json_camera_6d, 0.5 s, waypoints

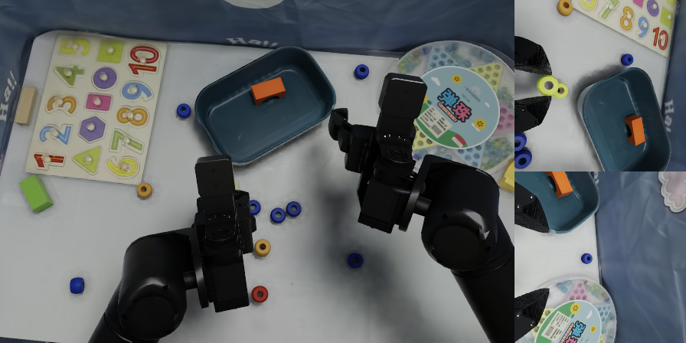R 186 -94 795, 12 -48 87, 98 17 -5, 73. L -57 42 816, -7 -33 94, 99 -11 3, 27. Camera 878, 0 -25 -97
{"right": {"position": [0.186, -0.094, 0.795], "rotation": [0.125, -0.863, -0.490, 0.984, 0.170, -0.048], "gripper": 0.073}, "left": {"position": [-0.057, 0.042, 0.816], "rotation": [-0.093, -0.937, -0.338, 0.993, -0.112, 0.035], "gripper": 0.027}}

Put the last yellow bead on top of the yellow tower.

{"right": {"position": [0.186, -0.094, 0.795], "rotation": [0.124, -0.863, -0.490, 0.984, 0.170, -0.049], "gripper": 0.073}, "left": {"position": [-0.047, 0.039, 0.820], "rotation": [-0.095, -0.936, -0.339, 0.993, -0.113, 0.032], "gripper": 0.017}}
